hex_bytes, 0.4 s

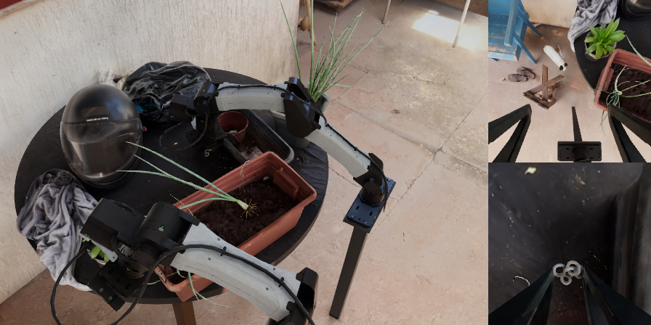R -118 1026 1005, -6 98 21, 87 -5 50, 38. L -224 780 443, -40 88 25, 53 1 85, 98. Camera 1090, 0 73 68, 100 0 0

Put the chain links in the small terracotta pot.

89F87A5B48B2844872A78800800800800800800000
